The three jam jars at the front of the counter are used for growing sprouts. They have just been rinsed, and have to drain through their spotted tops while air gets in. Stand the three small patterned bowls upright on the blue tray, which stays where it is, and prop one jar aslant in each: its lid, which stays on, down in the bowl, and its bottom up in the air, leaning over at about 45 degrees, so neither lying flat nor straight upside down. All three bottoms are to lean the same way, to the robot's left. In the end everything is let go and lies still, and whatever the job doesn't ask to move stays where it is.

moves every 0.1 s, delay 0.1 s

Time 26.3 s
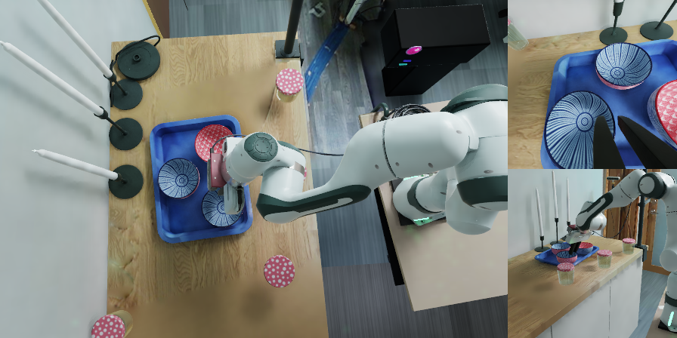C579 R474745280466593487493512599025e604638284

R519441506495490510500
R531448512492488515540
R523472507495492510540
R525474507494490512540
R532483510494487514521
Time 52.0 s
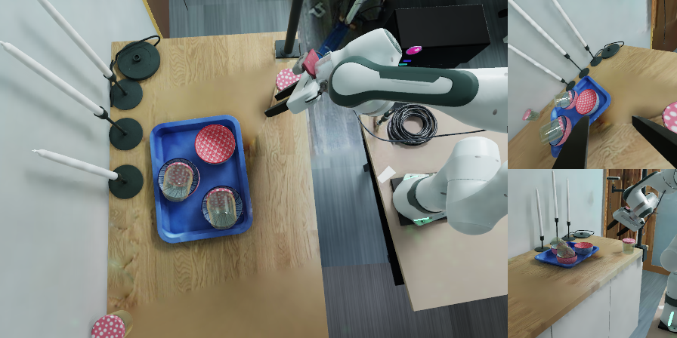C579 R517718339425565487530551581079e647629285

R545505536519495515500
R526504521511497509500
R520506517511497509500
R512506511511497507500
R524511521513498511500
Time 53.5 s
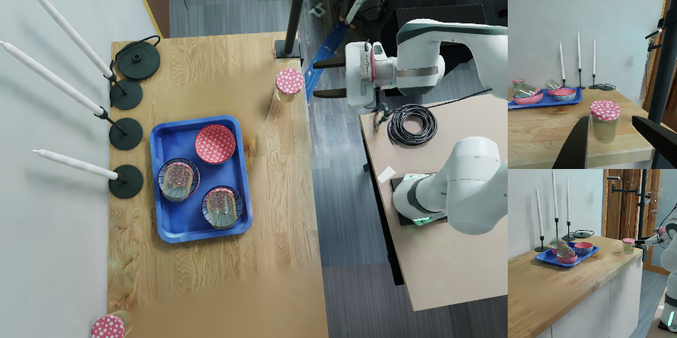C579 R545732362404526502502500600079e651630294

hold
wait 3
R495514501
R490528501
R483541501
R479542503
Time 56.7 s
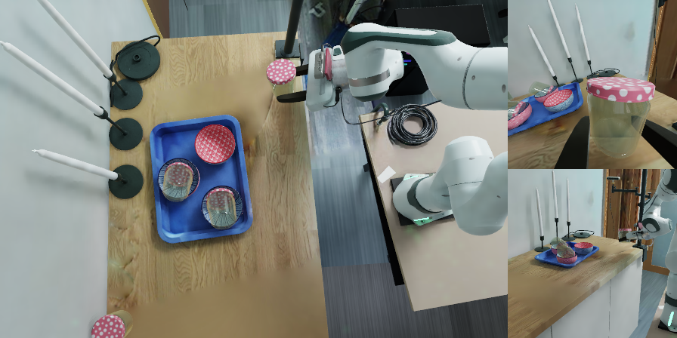C579 R518736357412548500513524596077e632630293

R497491495490504492490
R489483489489503489490
R488487489490503491490
R488490487489503488490
R489489490490503490490
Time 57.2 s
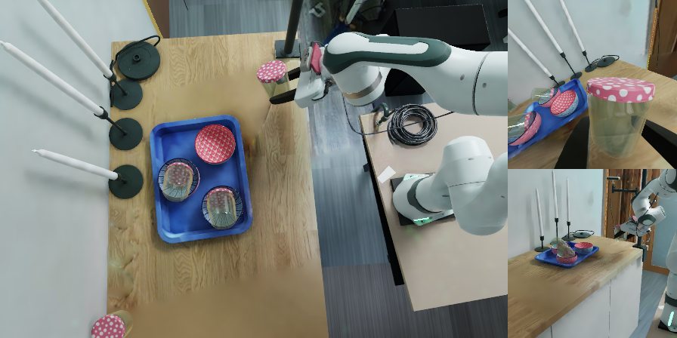C579 R514732352422563494524539589077e634629292

R485488485488503488490
R487491487489504490490
R483491482487504487490
R488494487490503490490
R480491480486503486490
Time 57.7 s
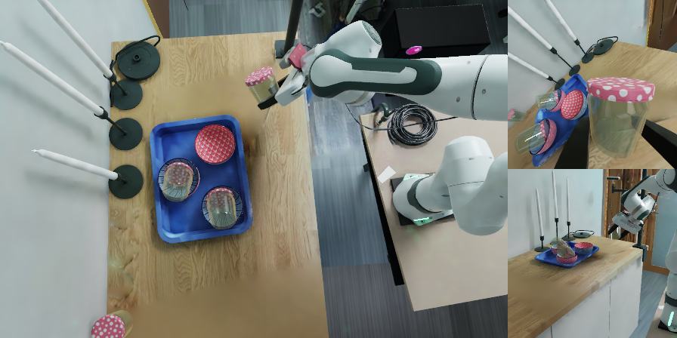C579 R507728343436575483539551577077e631630291

R474491473480507482490
R466489466478506478490
R464488467479506479490
R468489468478506480490
R468488469477506480490
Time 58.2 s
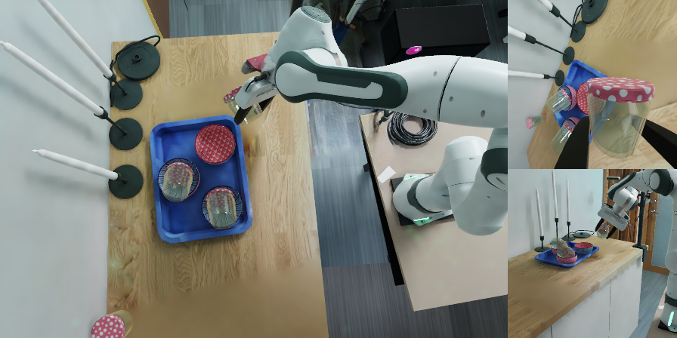C579 R494724326460582460566556550077e615634290

R466488468477506480490
R467489468477506479490
R469492471477507480490
R472494474477506481490
R478502480477506481490
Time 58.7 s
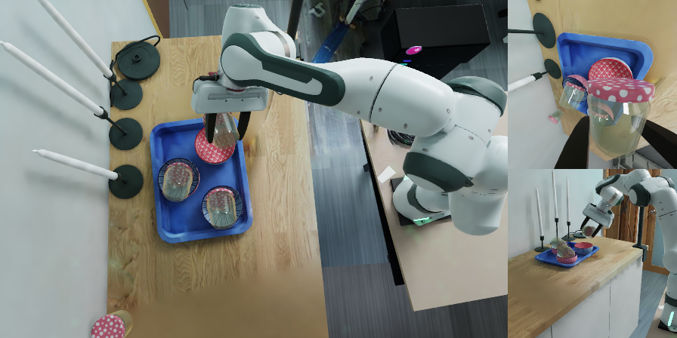C579 R477720307485568428591538516077e589650294

R480506482477506480490
R485509488481505484490
R489508492485504488490
R495500497492503494490
R498496500497501499490
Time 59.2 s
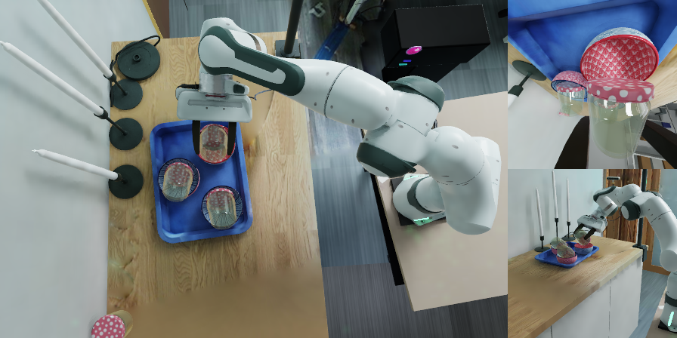C579 R472725301493547412599514500077e577666302

R500495501
R500497500
hold
hold
hold
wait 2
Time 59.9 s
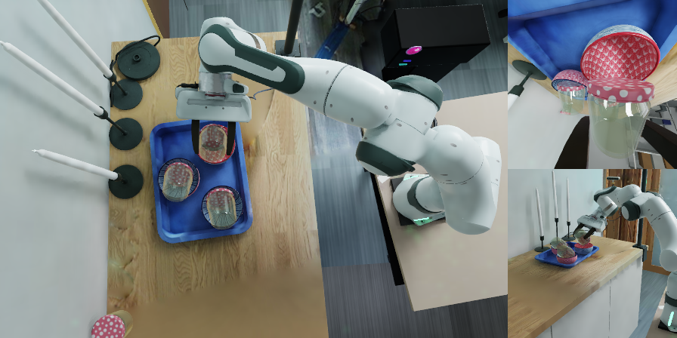C579 R471724301493546412599514499077e576667303

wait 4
R500511500
R500522500
R499528500
R498525500
R499514500
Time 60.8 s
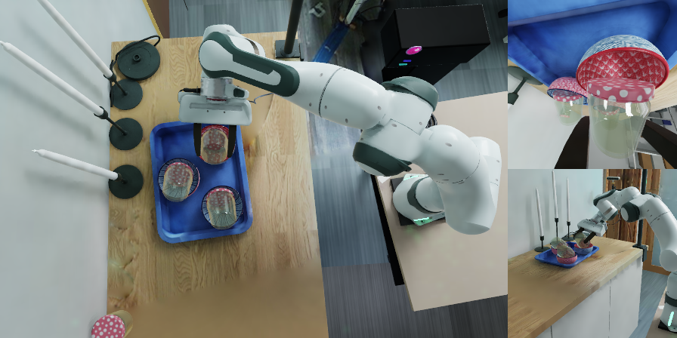C579 R471732301493546411599514499077e575669303

R500509501
R500508501
R499509500
R499507500
R500504500
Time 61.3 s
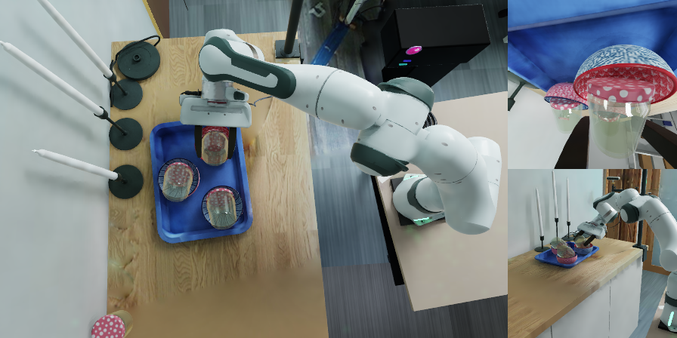C579 R471736301493546411599514499077e575670303

R500504500
R500504500
R500504500
R500504500
R500504500
R500503500
R500503500
R500503500
R500503500501500500514
R500503500
R500503500
hold
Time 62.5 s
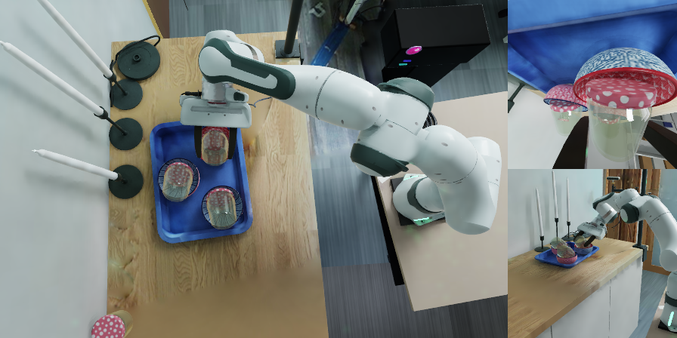C579 R471737301493546412599514499079e574670303

R500498501
hold
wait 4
R501489505
R503478509
R507465511
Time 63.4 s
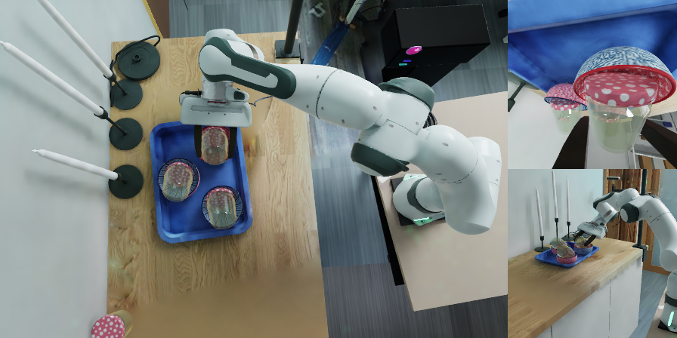C579 R471735302493546412599514499079e575669303

R511462510
R516459504
R519457500
R517466498
R511479498
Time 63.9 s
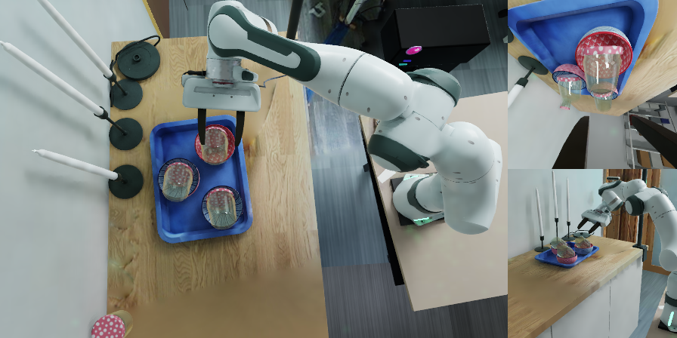C579 R479710305492546412599515499079e582660303

R504496498
hold
hold
hold
hold
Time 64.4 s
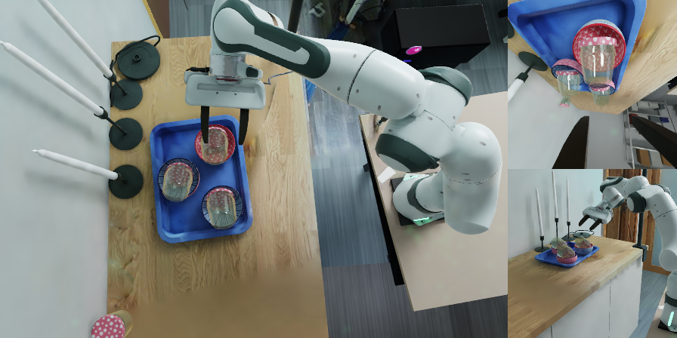C579 R480709304493546412599514499079e584657303

hold
hold
hold
hold
hold
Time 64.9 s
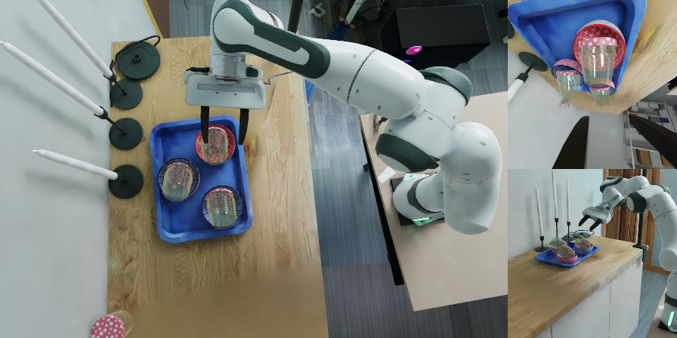C579 R480709304493546412599514499079e584657303

hold
hold
hold
hold
hold
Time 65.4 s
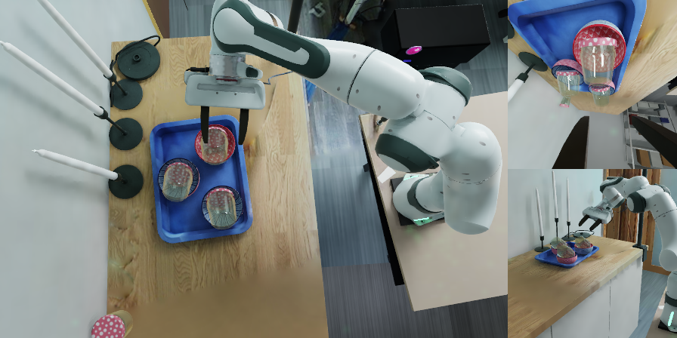C579 R480710304493546412599514499079e584657303

done
